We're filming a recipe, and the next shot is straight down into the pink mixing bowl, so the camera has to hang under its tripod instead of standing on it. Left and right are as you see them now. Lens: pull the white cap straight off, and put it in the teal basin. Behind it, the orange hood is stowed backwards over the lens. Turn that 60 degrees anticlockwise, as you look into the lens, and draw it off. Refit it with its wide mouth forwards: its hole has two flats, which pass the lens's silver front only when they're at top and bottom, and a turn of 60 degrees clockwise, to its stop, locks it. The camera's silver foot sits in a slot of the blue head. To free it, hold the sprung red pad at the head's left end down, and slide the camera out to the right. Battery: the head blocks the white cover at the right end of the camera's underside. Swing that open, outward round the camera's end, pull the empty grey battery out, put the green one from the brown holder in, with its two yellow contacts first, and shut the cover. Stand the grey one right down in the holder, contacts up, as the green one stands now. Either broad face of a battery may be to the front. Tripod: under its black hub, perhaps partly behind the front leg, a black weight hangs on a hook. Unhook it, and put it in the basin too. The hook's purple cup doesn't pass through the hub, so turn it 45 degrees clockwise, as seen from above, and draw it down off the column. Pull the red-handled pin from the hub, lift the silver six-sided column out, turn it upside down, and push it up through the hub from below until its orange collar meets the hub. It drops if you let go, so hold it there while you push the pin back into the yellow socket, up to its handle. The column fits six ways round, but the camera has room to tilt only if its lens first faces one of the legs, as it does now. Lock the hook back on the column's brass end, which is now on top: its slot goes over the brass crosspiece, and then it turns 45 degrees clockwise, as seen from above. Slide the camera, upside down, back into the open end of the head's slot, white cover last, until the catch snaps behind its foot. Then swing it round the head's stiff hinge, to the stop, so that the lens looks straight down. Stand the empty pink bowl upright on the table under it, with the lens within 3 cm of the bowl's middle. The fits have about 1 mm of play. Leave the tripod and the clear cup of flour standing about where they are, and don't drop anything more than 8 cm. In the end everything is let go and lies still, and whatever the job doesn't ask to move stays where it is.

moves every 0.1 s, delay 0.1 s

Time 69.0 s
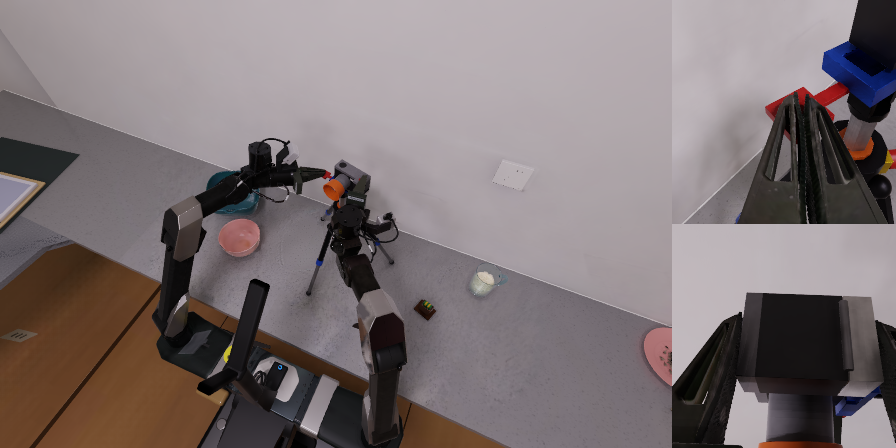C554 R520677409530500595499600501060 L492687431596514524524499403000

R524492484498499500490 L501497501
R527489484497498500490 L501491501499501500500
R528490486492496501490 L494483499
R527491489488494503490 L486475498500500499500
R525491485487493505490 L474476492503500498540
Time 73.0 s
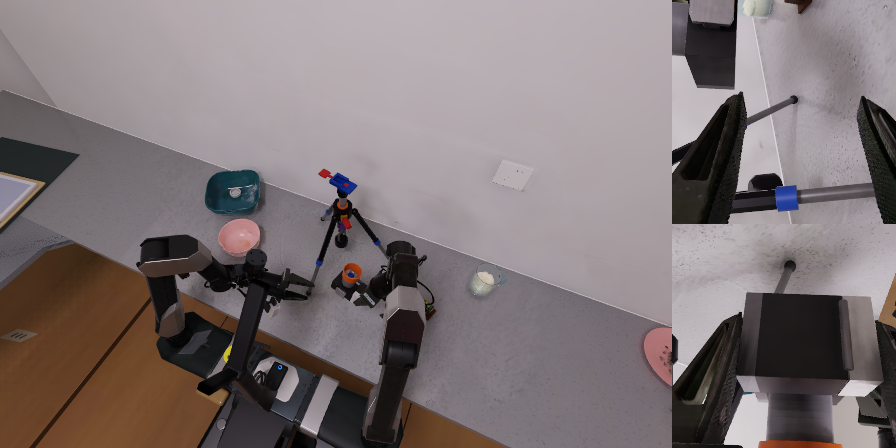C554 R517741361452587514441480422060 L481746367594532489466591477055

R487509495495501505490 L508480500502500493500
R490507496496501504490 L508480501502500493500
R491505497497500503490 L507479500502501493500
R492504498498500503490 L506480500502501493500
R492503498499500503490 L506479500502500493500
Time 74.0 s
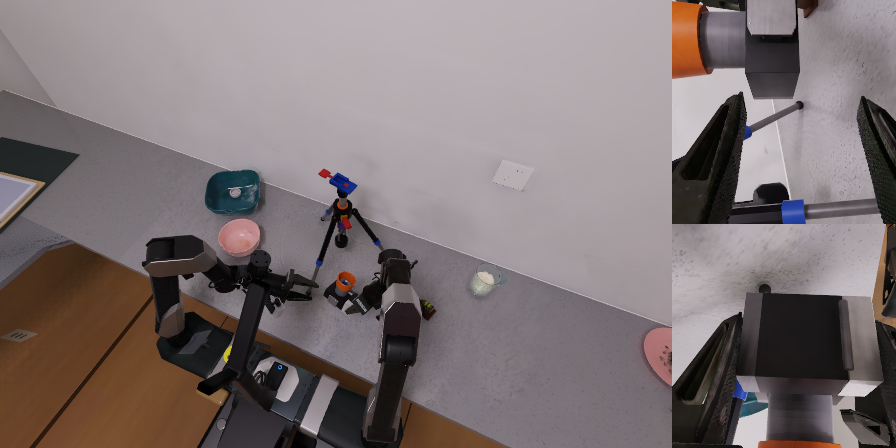C554 R512748357447585505440466428060 L484745367595530489468592478055

R496498501 L501489500501500496500
R496497501 L501495500
R496497501 L500497500
R496497501
R498498501
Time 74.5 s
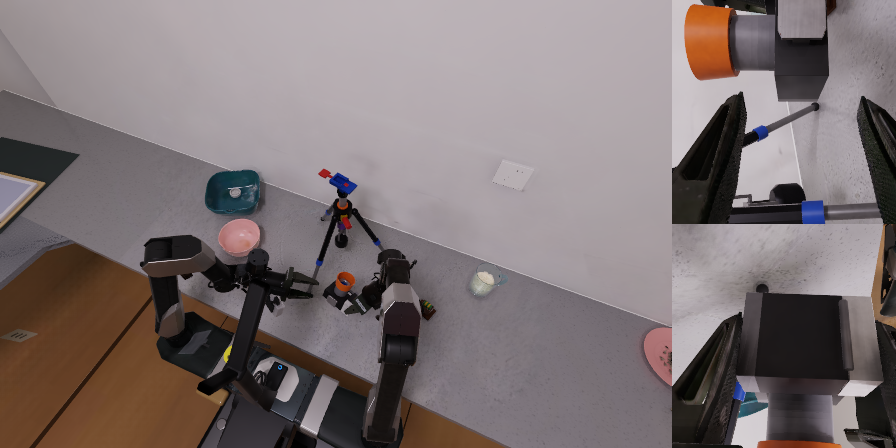C554 R511748357446584505440466428060 L484742367596527489472594479055

R499498501
hold
hold
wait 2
L508502499499501501500
L516505498498502501500
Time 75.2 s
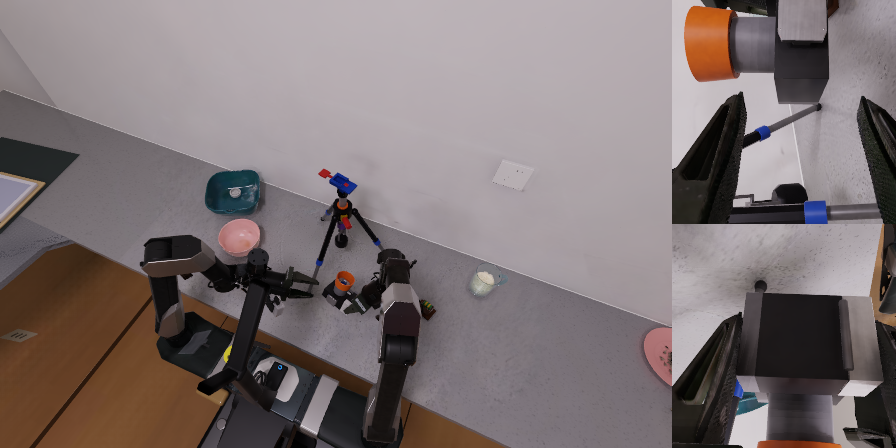C554 R511747357446584505440466427060 L484741367596526489472594479055

L513505498
L511508498
L512506499498500501500
L513506499
L509507500
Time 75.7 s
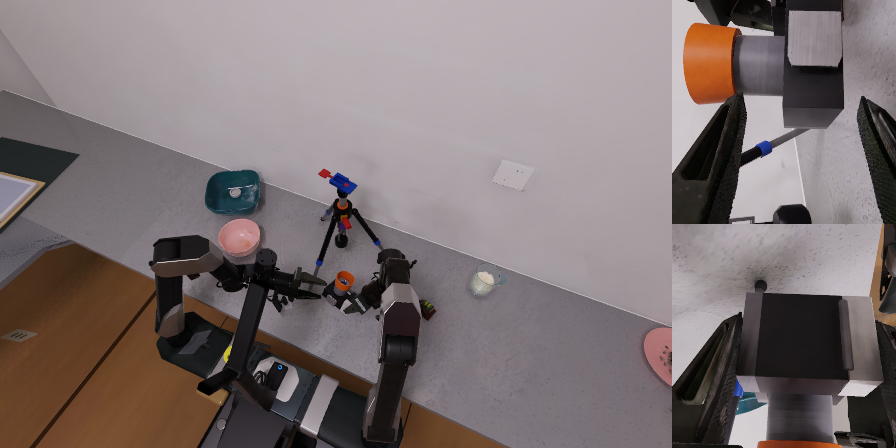C554 R511747357446584505440466427060 L490742366596525487472593478055

L507505499
L507505499
L508505499
L508505500
L506504500
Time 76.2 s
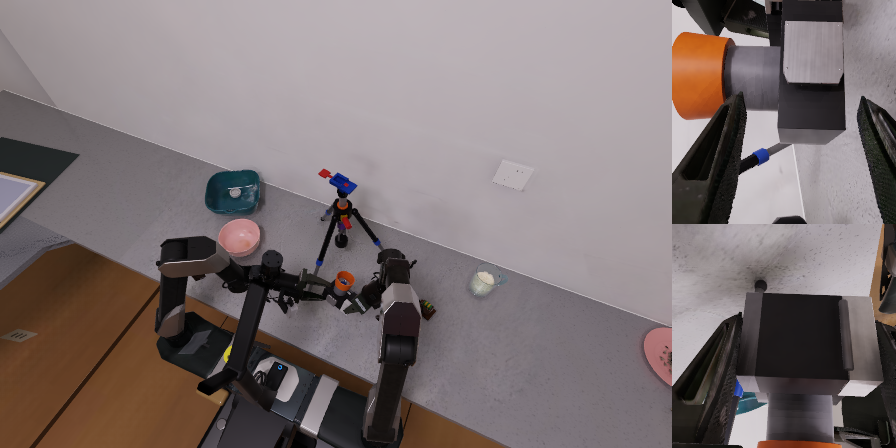C554 R511747357446584505441466427060 L494743366596525487472593477055

L505505500
L503505499
L502505500
L501503500500500501460
L501503500500500501460
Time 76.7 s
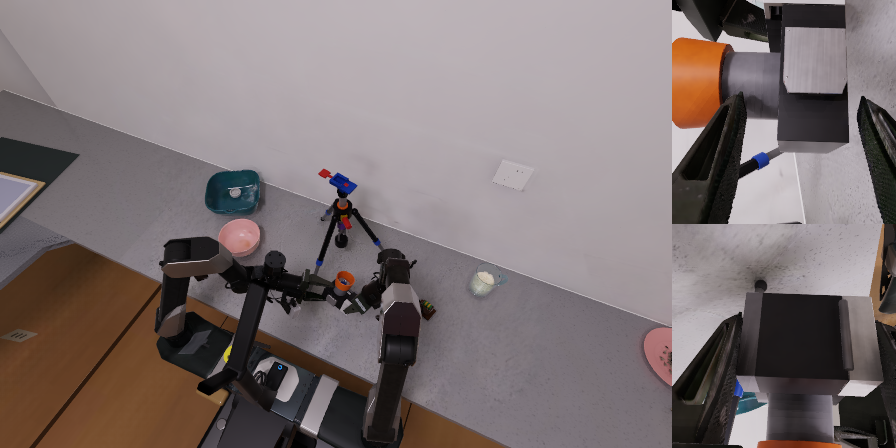C554 R511747357446584505440466427060 L496743366596525487472593477048

L500503500500500501460
L501501501500500500468
L501501501500500500468
L501501500500500500468
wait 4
R499501500500500500517
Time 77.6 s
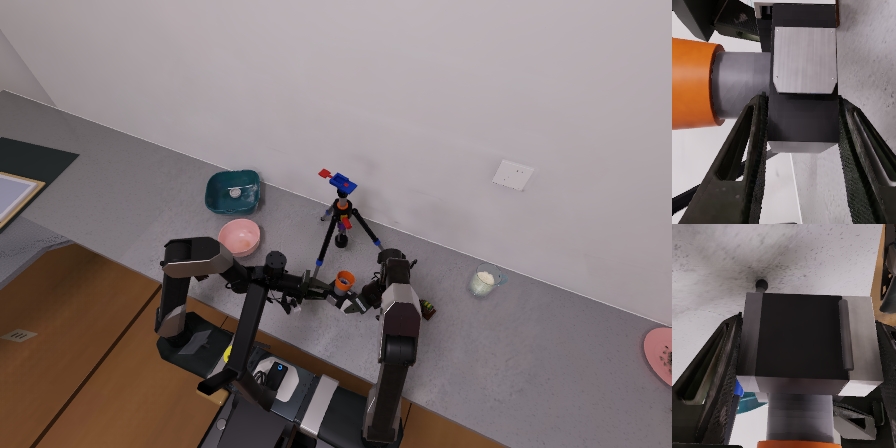C554 R511747357446584505440466427060 L496744366595526486471593477032

R499501500500500500517
R500501500500500500515
R502501500 L500494500
R502501500 L500492501
L500493501
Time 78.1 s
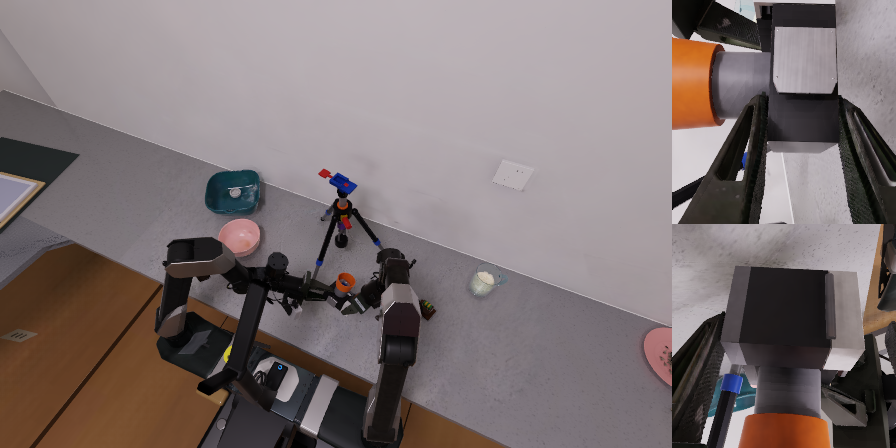C554 R510747357445583506441466427076 L496747366595529487469592477032

L500495500
L500497500
hold
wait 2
R508490500
R516479499
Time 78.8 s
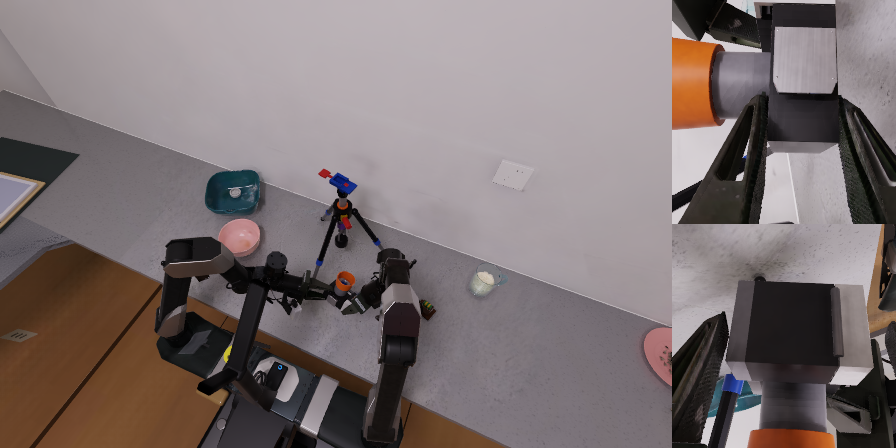C554 R511747357445583505441466427076 L496746366595527487470593477032

R525474499
R529475497501501499500
R526481497
R520497496503498496482
R516512494505495493482
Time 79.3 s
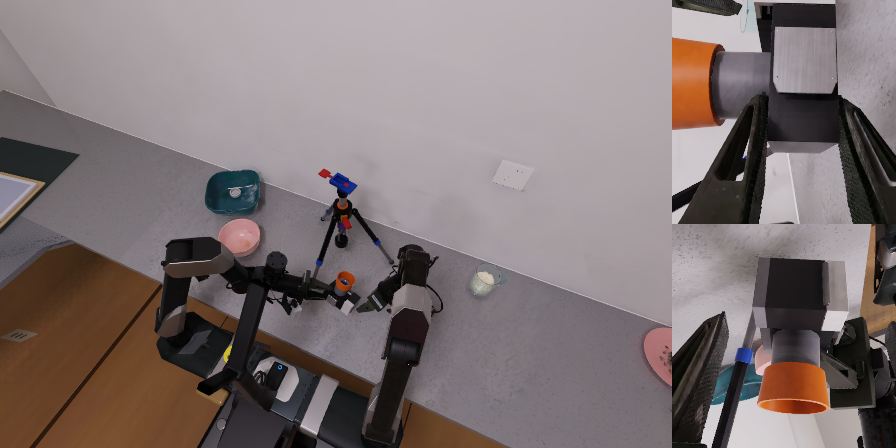C554 R523736355448585507441470425069 L496746366595527487470593477032

R505522492505494493490 L499502500497499501490
R495526493505494493500 L499504501494499503490
R493516495514474494500 L498510499489498506490
R494504496522455496500 L497514498484497508490
R498499499525451496500 L496516497483497508490
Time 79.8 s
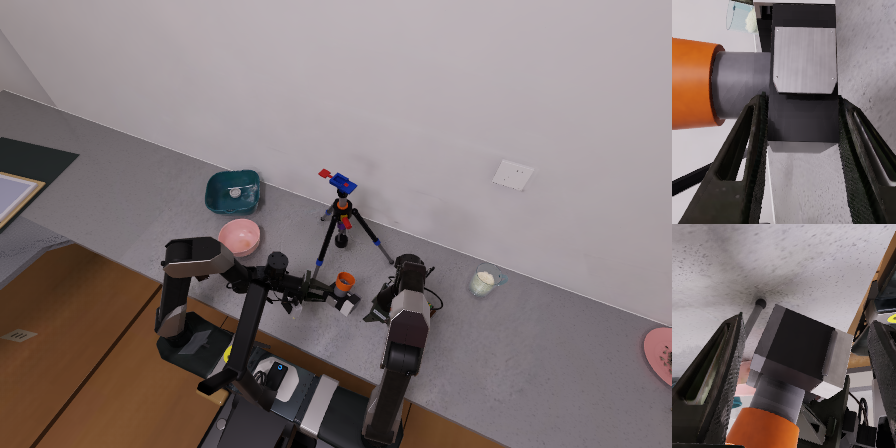C554 R524746352455589508472494404059 L495748365594531485465586462032

R499499500525451496500 L496517497483496509490
R499500500524451496500 L495519498483496510490
R499500500524451496500 L495520498483496511490
R499500500524451497500 L495518498482495510490
R499500500524451497500 L495518498483494510490
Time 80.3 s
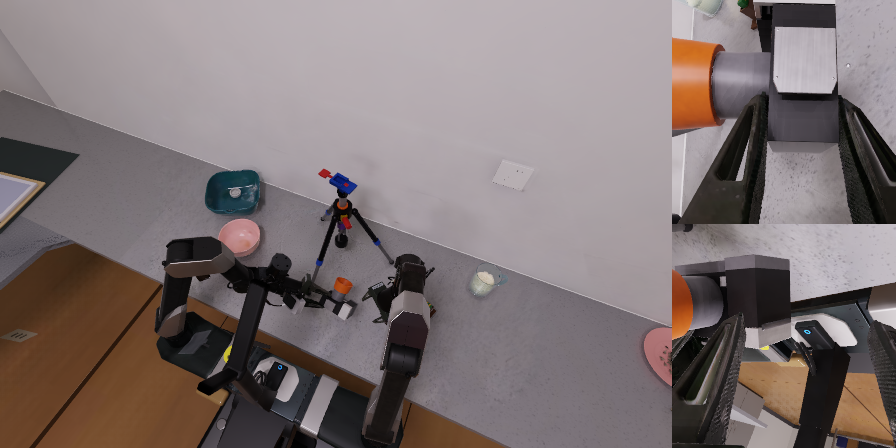C554 R524745352456589508560536429059 L493754363590540481458564435032

R499500500524451496500 L495518498483495511490
R500500500524451496500 L494519497483495511490
R499500500524451496500 L494517497484494511490
R499500500523451496500 L493517497484494511490
R499500501523451496500 L493517497483494511490
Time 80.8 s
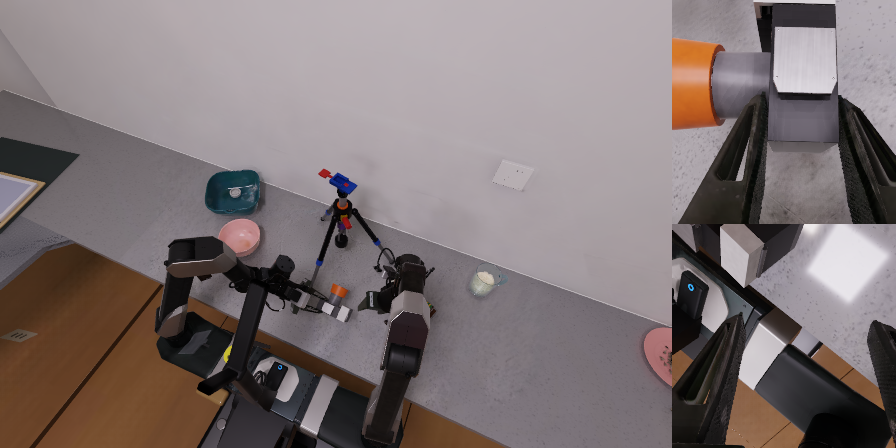C554 R524745352456589508588541524059 L490761361584549477458534416032

R499500501524451497500 L493517497483493511490
R499501501524451497500 L492518497484493511490
R500501500524451496500 L492517497485493511490
R496513497515470495500 L493521498489495509490
R492524494508489493500 L494524498492496507490
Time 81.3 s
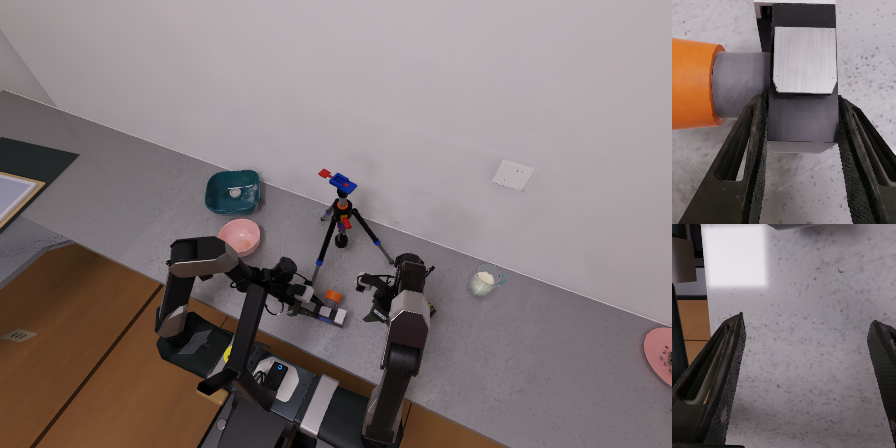C554 R524746353457590508543512590059 L487766360580554474465506407032

R482529492505494493500 L495526498495498505490
R474527493506494494500 L496525499499500504490
R479518495504494497500 L497518500
R476512500501496499500 L497513500
R475509508 L497511501
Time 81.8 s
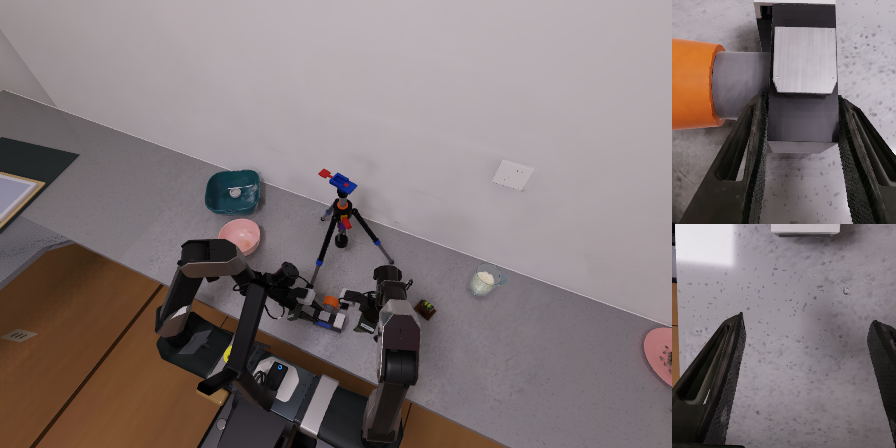C554 R516758351465593513536500593059 L487774359578557473467500406032

R473509509 L497511500
R482508504 L497510500
R487510503 L497507500
R489511502 L497506500
R490512501 L497506500
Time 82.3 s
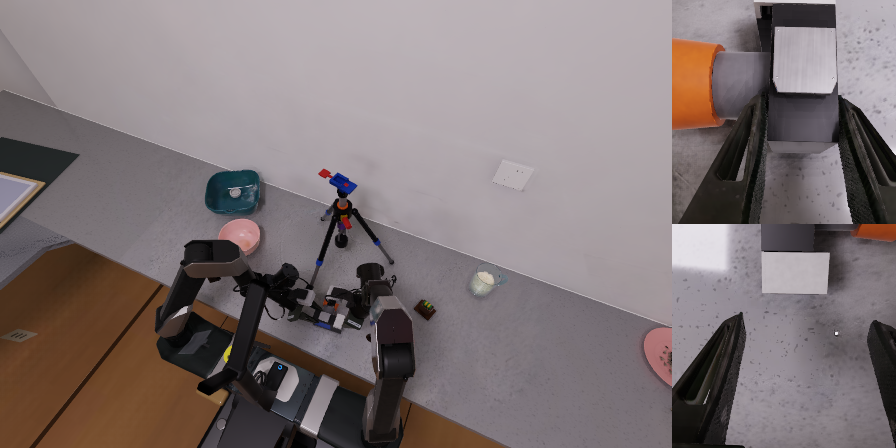C554 R508761355465593514535499594059 L486775359578557473467500406032

R492510501 L498506500
R493509501 L498506500
R494508501 L498505500
R495506500 L498504500
R496507500 L498504500
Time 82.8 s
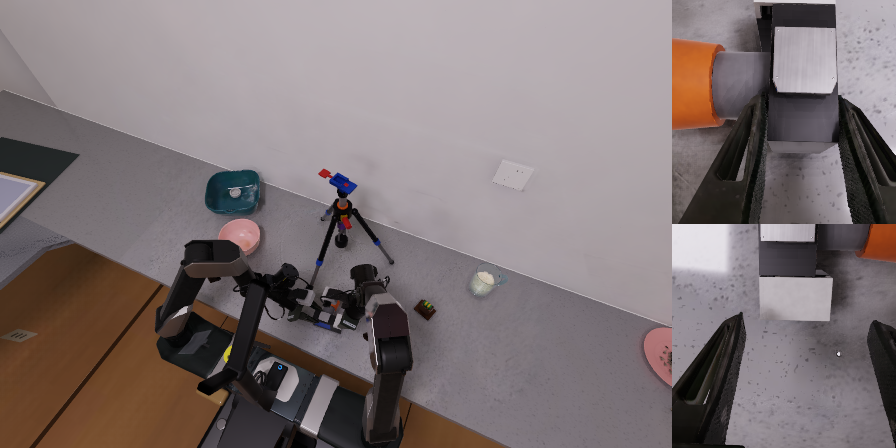C554 R505765356465593513534500594059 L486775359578556473467500406032

R496508499 L499503500
R497507499 L499503500
R498504499 L499503500
R498502500 L499502500
R498501499 L499502500
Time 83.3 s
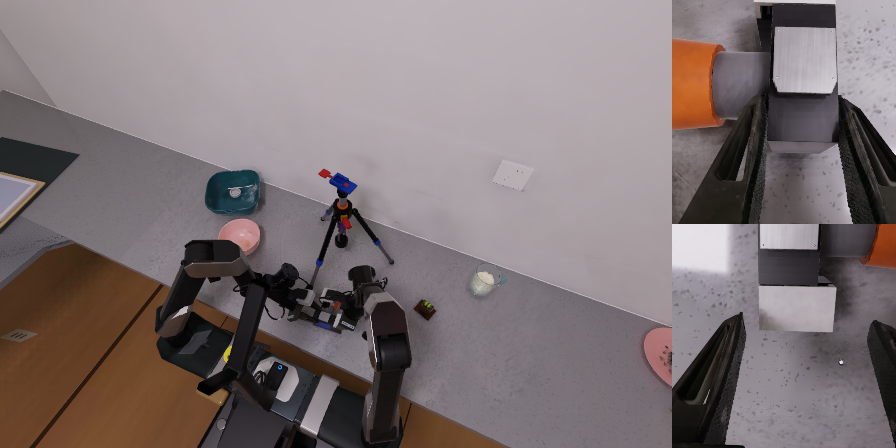C554 R504767356465593513534500594059 L486775359578556472467500406032

hold
hold
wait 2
R498507499499500499500
R495513498498499498500
R494516498
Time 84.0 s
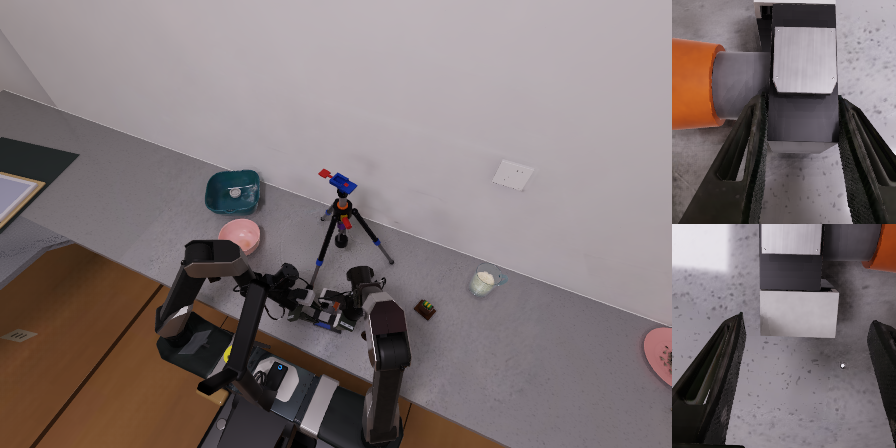C554 R503769356466593512534500594059 L487775359578556472467500406032

R494515499
R496511500
R497508500
R499504500
hold
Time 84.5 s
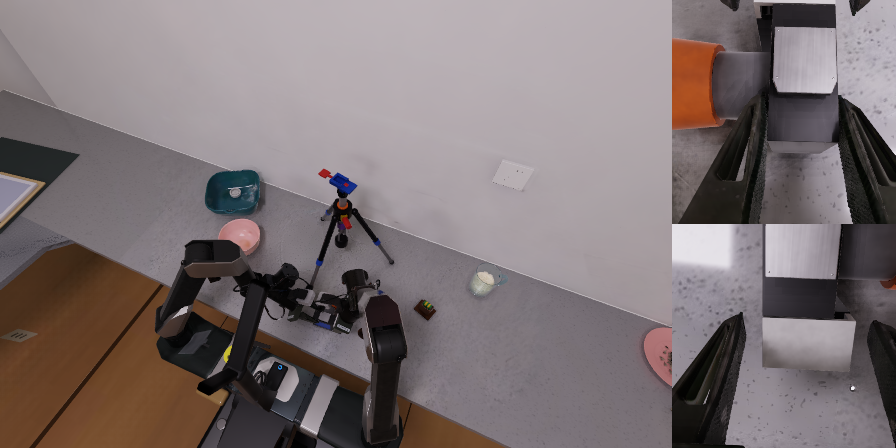C554 R501774356466594510533501594059 L487775359578556472467500406032

R500500500500500500495
R500500501500500500495
R500499501500500500492
R500499500500500500492
R500500500500500500492
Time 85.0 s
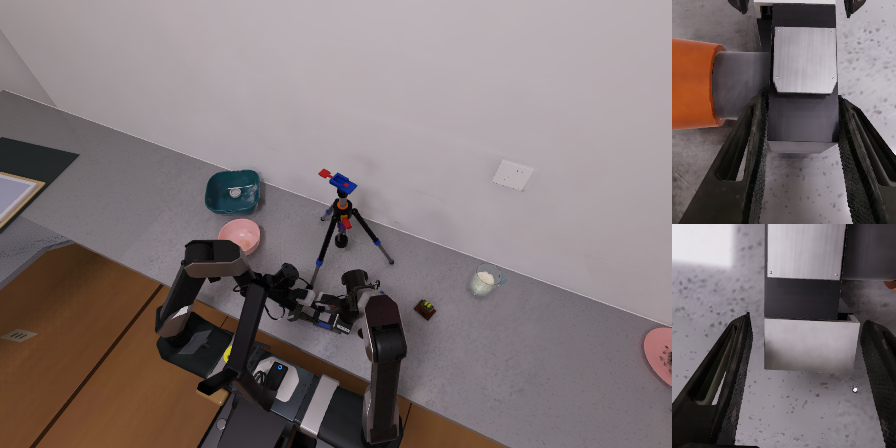C554 R501774355467594510533502594048 L487775359578556472467500406032

R500500500500500500492
R500499501500500500492
R500499500500500500492
R500500499500500500492
R500500499500500500495
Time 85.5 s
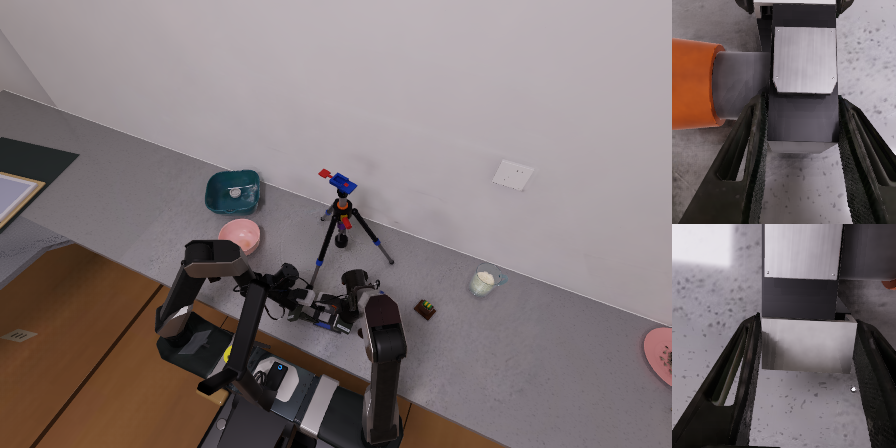C554 R501774356467594510533501594042 L487775359578556472467500406032

R500500500500500500495
R501497500501500503506
R502495500502500506500
R503493500503501509500
R505492499504501509500
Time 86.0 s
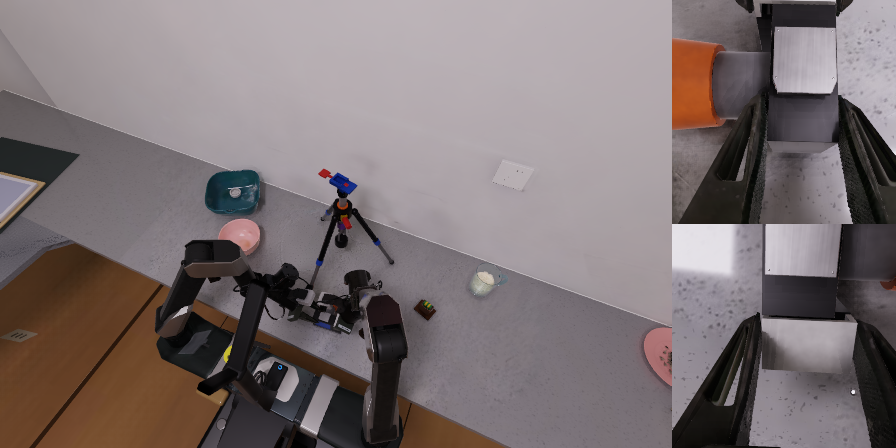C554 R501774356462592511533502594042 L487775359578556473467500406032

R506492499504501509500
R507492498504501509500
R508494498503501508500 L498502500
R509495498503501508500 L498502500
R510497497503502508500 L498503500
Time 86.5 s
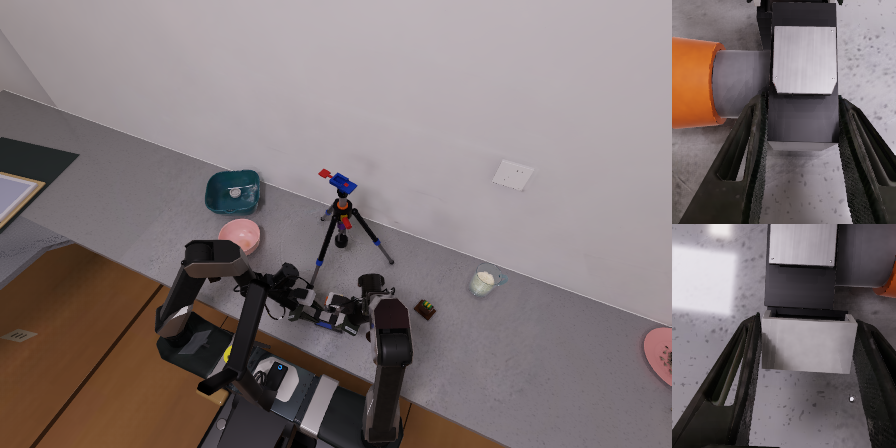C554 R503771355448584516532501595042 L487775359579555472467500406032

R512499496502502507500 L498503500
R513500496502502507500 L498502500
R512501496501503507500
R511503497500503505500
R509503497500502503500
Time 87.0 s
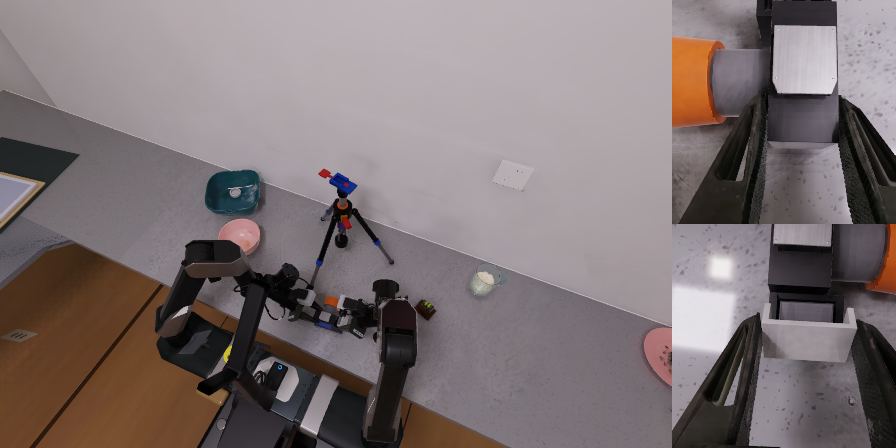C554 R505770354436574521531500595042 L487775359578556473467500406032

R507503498
R506503498
R506503498498502498500
R505503498
R505503498
R505503499
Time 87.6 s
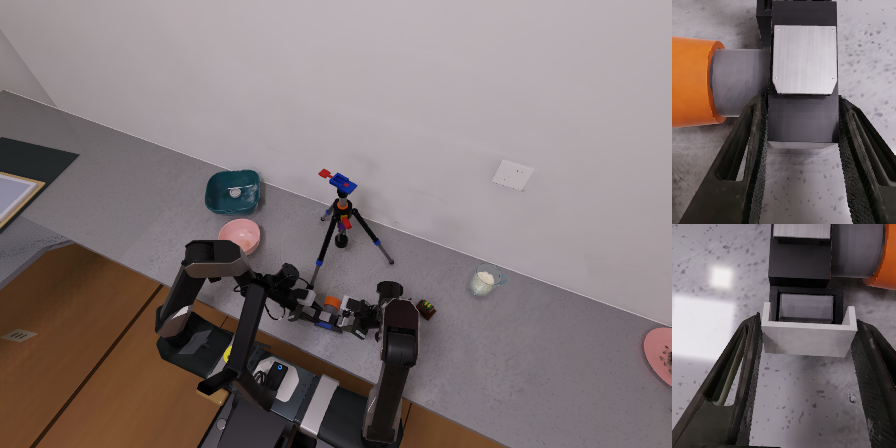C554 R506770354434572522532500595042 L487775359578556473467500406032

R503502499
R503502499
R502502499
hold
hold
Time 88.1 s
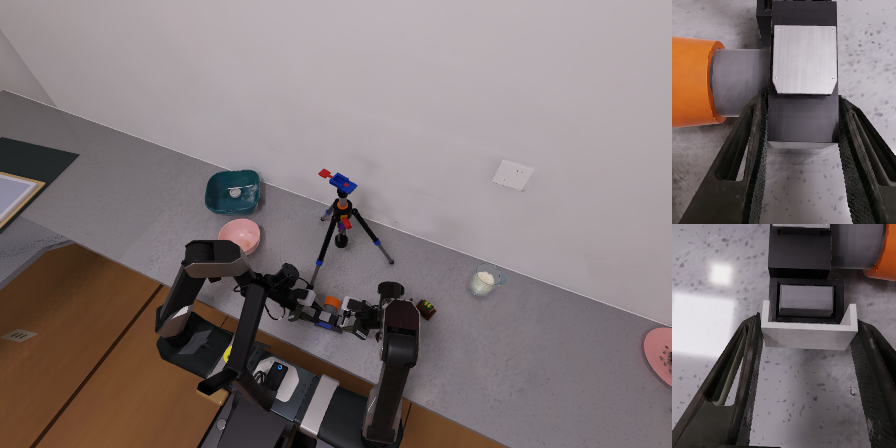C554 R507770354435573522532500595042 L487775359578556473467500406032

hold
R500501500500500500514
R500501500500500500510
R495497502502499503505
R495496502502499502500
R497497501
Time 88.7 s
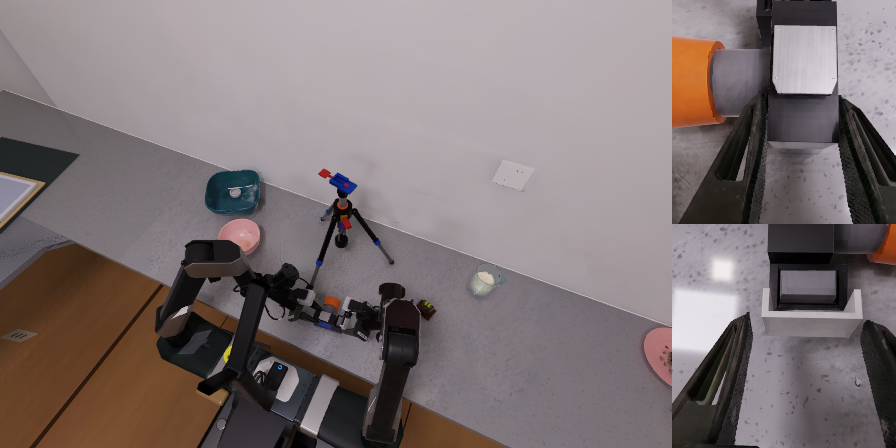C554 R508772353436574522534502594052 L487775360578556473467500406032

R498498501
R493497504501499498500
R487496506500499496500
R482495507500499495500
R480495507500499495500
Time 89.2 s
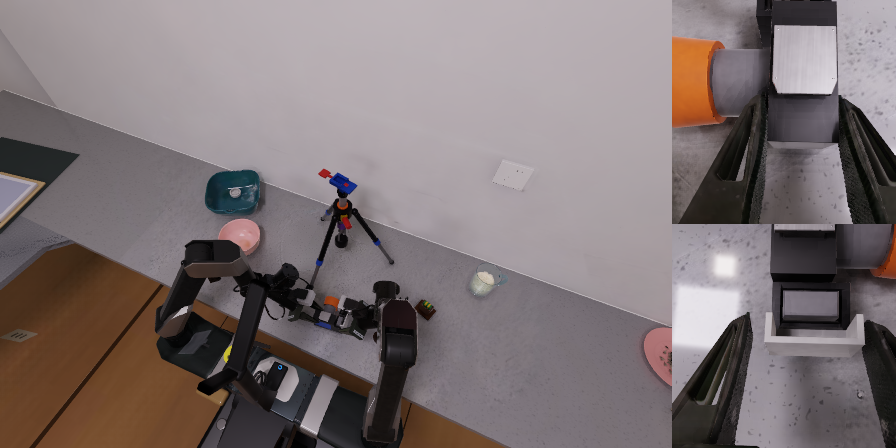C554 R505771354438576520534503594052 L487775360578556473467500406032

R483496505500499495500
R487498503500499496500
R493498502
R497499501
R500499502500500500482
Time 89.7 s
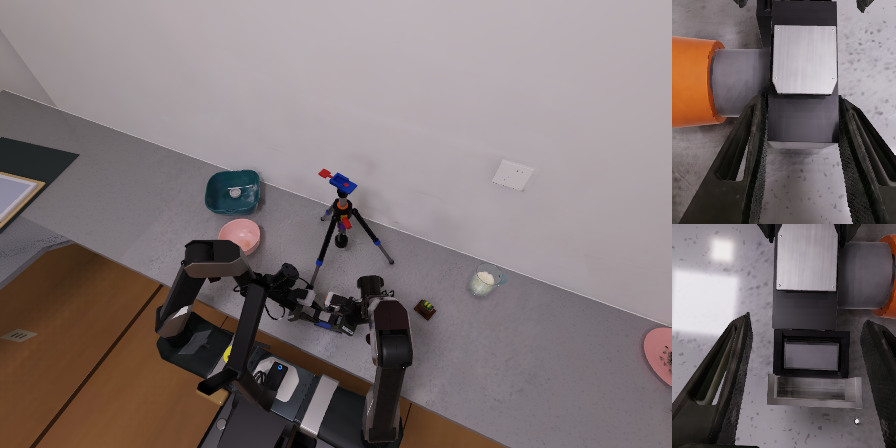C554 R499770356443580519534502594052 L487775360578556473467500406032

R500499501500500500482
R500499501500500500490
hold
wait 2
R504501499501500501500
R508502498501500502500
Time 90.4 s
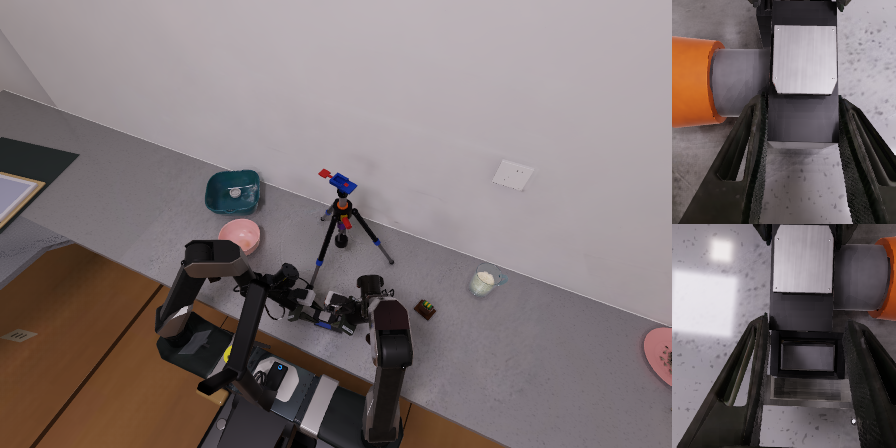C554 R499770356443580519533501594034 L487775360578556473467500406032

R513502496501501505500
R514501495502501508500
R516503495502502509500
R517505495502502509500
R516509495501502508500
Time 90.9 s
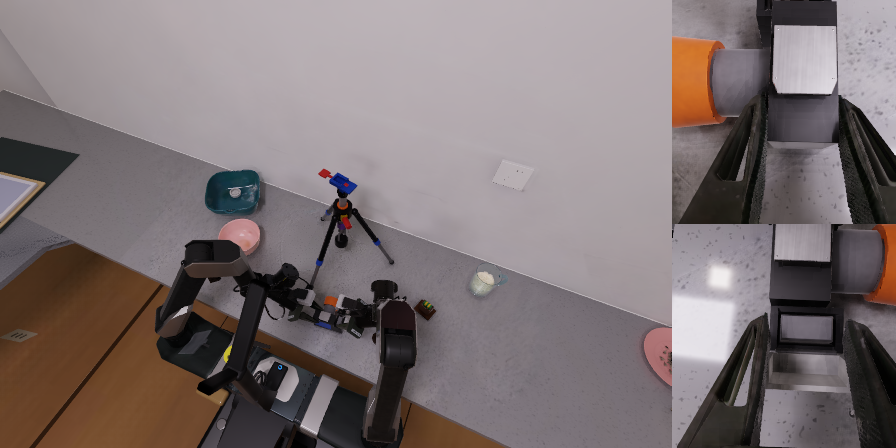C554 R504770355433571523532500595034 L487775360578556473467500406032

R515512495501502507500
R508509498500502503500
R503504500
R496498502499500499507
R491495503500500499507
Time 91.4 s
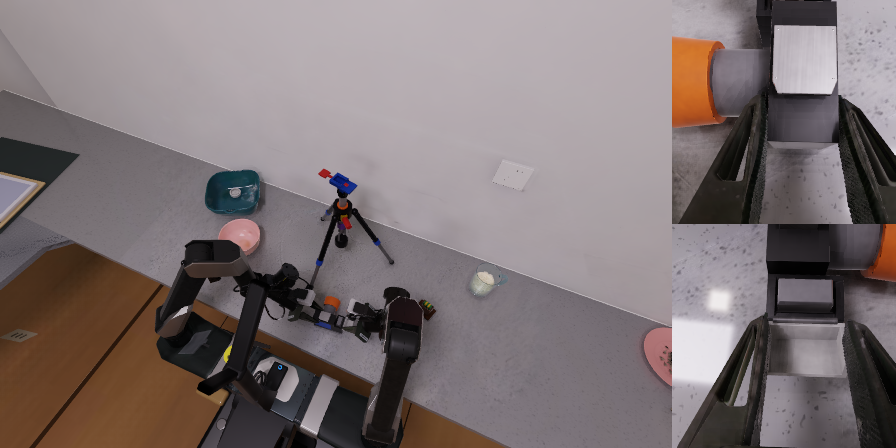C554 R507772354428565525534500594035 L487775360578556473467500406032

R490496502
R491498501
R492501501499499500500
R492502500
R495501500
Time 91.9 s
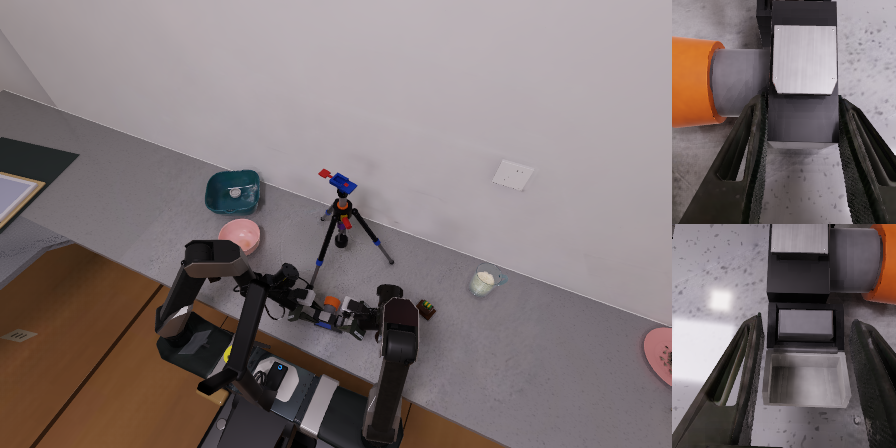C554 R504771355429565525534501594040 L487775360578556473467500406032

R497501500
hold
hold
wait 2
R500503501500500498500
R499506503500500497500
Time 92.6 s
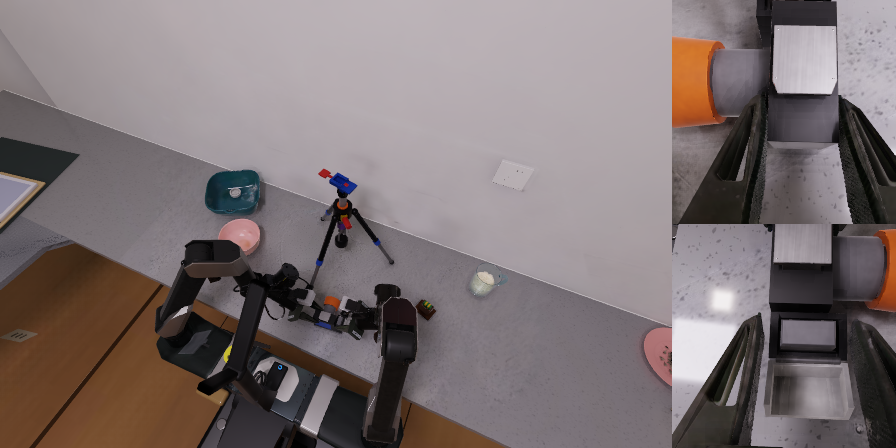C554 R503771355429566524533501594040 L487775360578556473467500406032

R498505502500500497500
R498505500
R499505498
R500505498
R500503498
